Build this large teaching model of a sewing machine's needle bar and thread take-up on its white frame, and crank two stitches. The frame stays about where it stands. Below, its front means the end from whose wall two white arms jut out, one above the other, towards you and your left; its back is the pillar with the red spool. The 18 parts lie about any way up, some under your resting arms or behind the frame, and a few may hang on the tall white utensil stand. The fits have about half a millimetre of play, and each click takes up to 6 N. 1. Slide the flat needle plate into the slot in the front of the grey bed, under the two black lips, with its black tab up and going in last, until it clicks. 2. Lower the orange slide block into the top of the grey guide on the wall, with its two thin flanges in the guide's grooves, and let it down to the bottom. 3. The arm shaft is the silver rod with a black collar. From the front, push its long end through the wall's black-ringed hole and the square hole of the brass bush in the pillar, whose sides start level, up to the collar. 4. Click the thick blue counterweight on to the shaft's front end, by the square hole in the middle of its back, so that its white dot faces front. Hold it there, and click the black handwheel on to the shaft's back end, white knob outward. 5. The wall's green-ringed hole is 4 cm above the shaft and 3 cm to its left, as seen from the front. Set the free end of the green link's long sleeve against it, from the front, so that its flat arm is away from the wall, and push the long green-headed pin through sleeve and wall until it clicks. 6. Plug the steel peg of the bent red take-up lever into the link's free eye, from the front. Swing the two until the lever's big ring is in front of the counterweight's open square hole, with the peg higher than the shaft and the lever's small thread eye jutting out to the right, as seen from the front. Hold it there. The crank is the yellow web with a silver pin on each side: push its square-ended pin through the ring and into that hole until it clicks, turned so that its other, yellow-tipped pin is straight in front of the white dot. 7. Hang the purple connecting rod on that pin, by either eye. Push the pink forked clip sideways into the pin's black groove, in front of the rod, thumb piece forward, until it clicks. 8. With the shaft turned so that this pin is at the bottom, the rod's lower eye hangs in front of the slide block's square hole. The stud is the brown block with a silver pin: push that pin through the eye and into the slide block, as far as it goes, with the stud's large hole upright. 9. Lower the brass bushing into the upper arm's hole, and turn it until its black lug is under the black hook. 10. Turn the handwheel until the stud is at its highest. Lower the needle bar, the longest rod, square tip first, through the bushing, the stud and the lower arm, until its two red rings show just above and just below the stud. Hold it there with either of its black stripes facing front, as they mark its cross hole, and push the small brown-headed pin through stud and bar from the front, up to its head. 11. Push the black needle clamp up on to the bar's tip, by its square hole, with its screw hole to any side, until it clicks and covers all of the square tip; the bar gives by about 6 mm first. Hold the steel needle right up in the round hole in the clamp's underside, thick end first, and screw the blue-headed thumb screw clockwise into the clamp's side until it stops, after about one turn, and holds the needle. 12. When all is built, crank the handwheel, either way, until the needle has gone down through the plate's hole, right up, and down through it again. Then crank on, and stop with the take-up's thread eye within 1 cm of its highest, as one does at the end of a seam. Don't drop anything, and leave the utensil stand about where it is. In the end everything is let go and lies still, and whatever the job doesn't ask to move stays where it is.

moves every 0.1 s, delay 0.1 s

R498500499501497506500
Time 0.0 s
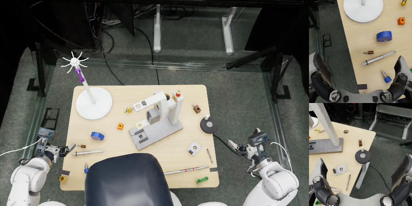C564 R596744337461525589592502540127e576767230 L399768335518559579597500478126e388739206

R495501498503494512500
R495503496501490520500e523484482
R494501495499486526500e533477479
R496505494495486528500
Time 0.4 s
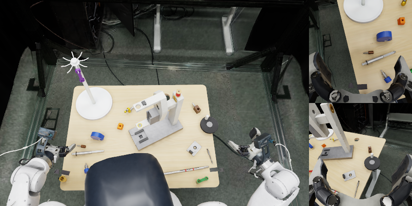C564 R593742335444508582581524553127e582763227 L399768335518559579597500478126e388739206

R496505495495488529500
R496505495494489529489
R496505495493490530489
R496506495491491530486
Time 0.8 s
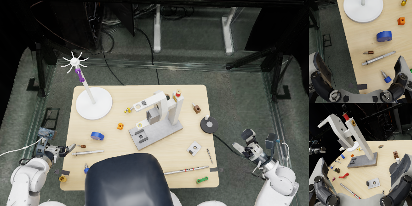C564 R592740333433487573557553562121e589758224 L399768335518559579597500478126e388739206

R496507495491492530491
R496507496490493529481
R496508496489494530485
R495509495487495529475e496497486
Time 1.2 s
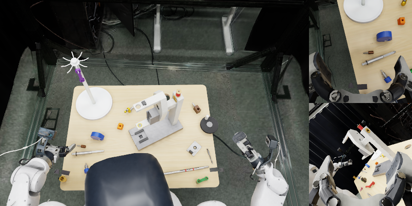C564 R591741331436465568521578559101e590757222 L399768335518559579597500478126e388739206

R494510495486495529483e496495482
R493511495484495528472
R493512495484496528480
R493512494482496526479
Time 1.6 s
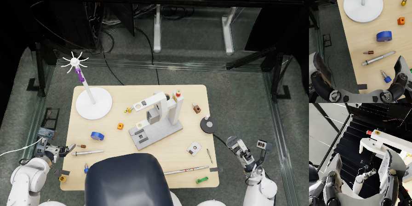C564 R590744330449454573481588543070e587756216 L399768335518559579597500478126e388739206

R492514494481496525489
R492515494479495524474
R491517494478495523479
R491518493476494521476
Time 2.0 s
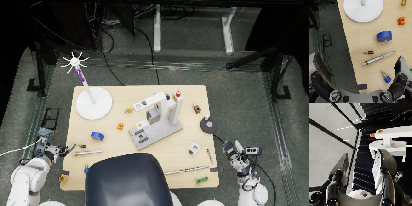C564 R588749328461459583447583516042e583753207 L399768335518559579597500478126e388739206

R490520493475493519487
R489522493474493516492
R489523494472492513500
R487525493471491509500
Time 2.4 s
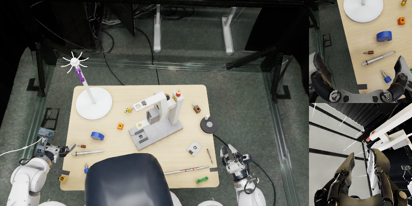C564 R584760326461484591425562478024e586743199 L399768335518559579597500478126e388739206

R487526493471490506500
R485529494470490502500
R484530495469491498500
R483528495471492494500e517486507
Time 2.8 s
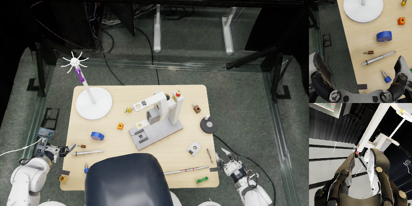C564 R578773325450522584426540445024e593735199 L399768335518559579597500478126e388739206

R482526496473493491500e518488511
R483521498477496490500
R482518499479497490500
R481519500478499490500
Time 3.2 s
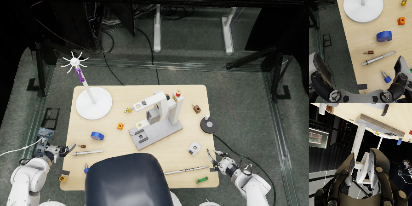C564 R572783323450556566434525429024e602729205 L399768335518559579597500478126e388739206

R480519502477501489500
R476521504475501490500
R474523507474501491500
R478524509481499494500
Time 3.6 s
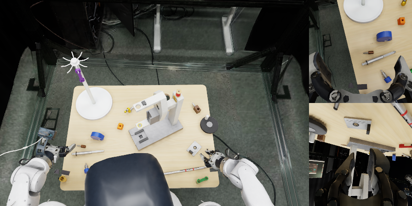C564 R564793325461582542433506426024e613723222 L399768335518559579597500478126e388739206

R485525509488498497500
R494517504494499499500
R500507501
hold
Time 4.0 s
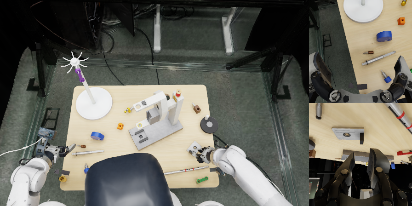C564 R560799327462587533434500425024e620715241 L399768335518559579597500478126e388739206

hold
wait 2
R499504501
R497507502500501500500
R494513503500502499500
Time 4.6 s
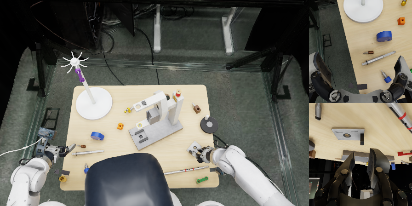C564 R559800328463587533434500425024e620714243 L399768335518559579597500478126e388739206

R493516504500502499500
R495513500499501499500
R498513499
R497511500
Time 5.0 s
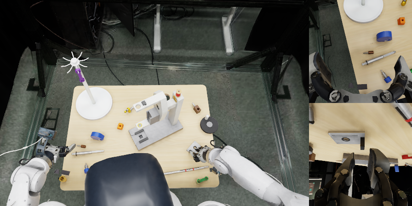C564 R557804330464586535431501427024e620707254 L399768335518559579597500478126e388739206

R498511500
R498507498
R499506499
R498506501
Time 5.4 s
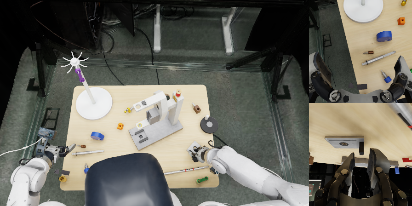C564 R556807330464587534432501427024e619704260 L399768335518559579597500478126e388739206

R498507502
R498507501
R498506500
R499503499
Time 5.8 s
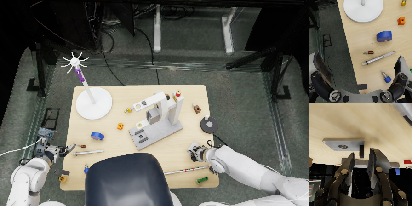C564 R555809331464587534432501427024e618702264 L399768335518559579597500478126e388739206

hold
R500501500499500500476
R500501500499500500476
R500500499500500500488
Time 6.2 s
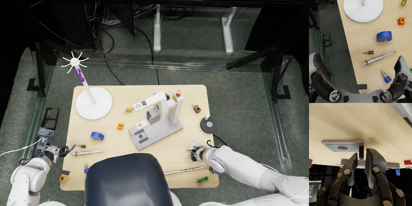C564 R555810331464587534432500427011e618702265 L399768335518559579597500478126e388739206

R500500499500500500492
R499500499500500500492
R499500499500500500492
hold
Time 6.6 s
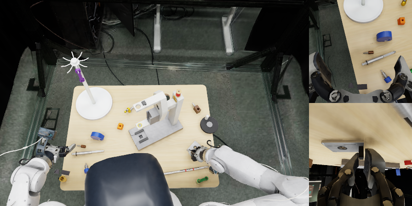C564 R555810331464587534431500427009e618702265 L399768335518559579597500478126e388739206

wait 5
L506498503503503500500
L512496505506506500500
L522494509511513498500
L530492512515519497500
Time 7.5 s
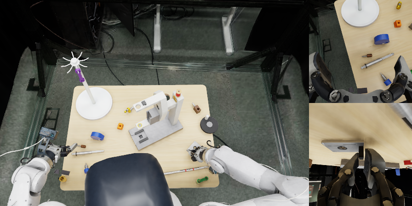C564 R555810331464587534431500427009e618702265 L405765337527551582595501467126e388739207

L531492512516522496500
L531492513516523495500
L530492513515523493500
L530492513513523491500
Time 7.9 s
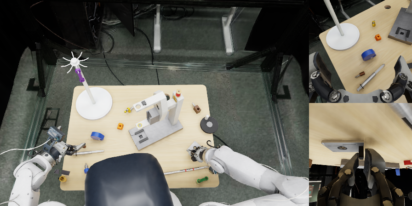C564 R555810331464587534431500427009e618702265 L419761341558528577579506439126e385741215

L530492514511524490500
L530491515511524489500e478500552
L529490516509523488500e479497555
L529494513505523489500
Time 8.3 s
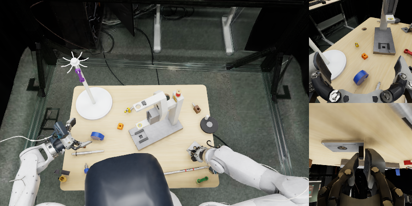C564 R555810331464587534431500427009e618702265 L430757346581507558558506419126e380743230

L528493514504520489500
L527493514503519490500
L528495512501518491500e487476561
L528495512500517491500
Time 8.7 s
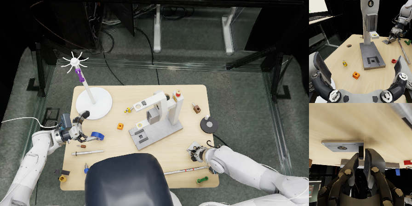C564 R555810331464587534431500427009e618702265 L441752350594488533533504406126e376739253

L528496511499514493500
L528495512499512493500
L517497507499507496500
L506502503499503500500e501493513
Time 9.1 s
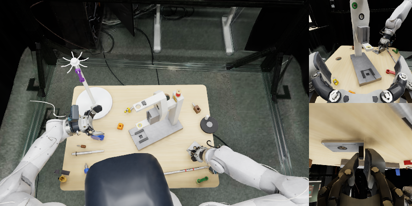C564 R555810331464587534431500427009e618702265 L453750354596477514515500401126e377734272

hold
hold
hold
hold
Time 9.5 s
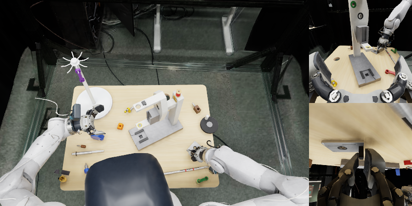C564 R555810331464587534431500427009e619702264 L452750354596478514514499401126e378732274

hold
R500495500
R500490500
R500479501
R501472500500499501492
R503465495496496502492
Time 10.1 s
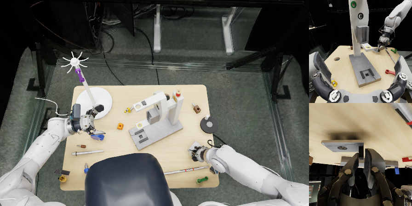C564 R556804330464588532432499426009e620706256 L452750355596478514514499401126e378732274

R506461489492494503492
R499460478487491507492
R492463467482488509492
R492477477487491506492
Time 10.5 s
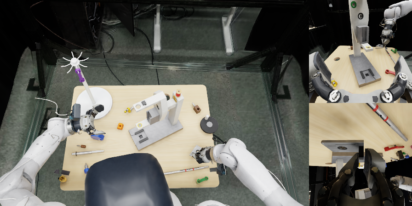C564 R555792320456589511442481421009e620714245 L452750355596478514514499401126e378732274

R494490491494495503492
R486496489494497502492
R478495485492497503492
R454492487493497505492e460599499
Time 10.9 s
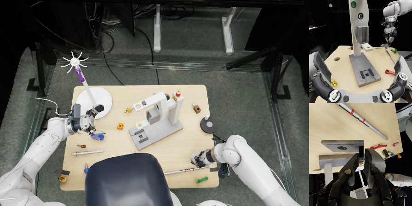C564 R553789311454589496447469421009e617723245 L452750355596478514514499401126e378732274

R431489492494498507492e469564521
R427490498499500504492
R439497500501503499492
R437497502503504499492e479521533
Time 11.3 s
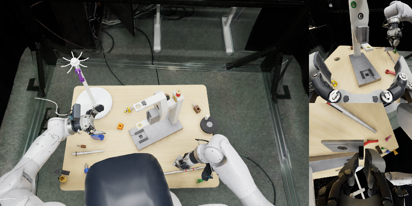C564 R528787309450586493446463425009e605746251 L452750355596478514514499401126e378732274

R437497506505506498492e476518538
R439498510507507497492
R438498511507507497492
R439499513507508497492e459515542
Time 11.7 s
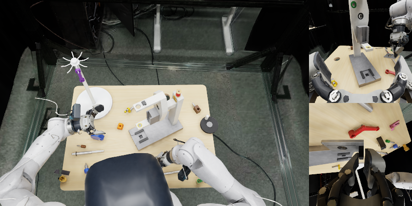C564 R507787314454589505436471429009e595754263 L452750355596478514514499401126e378732274

R440501515508509497492e459507544
R444504519510509495492
R444505520510509495492
R446509523511511496492
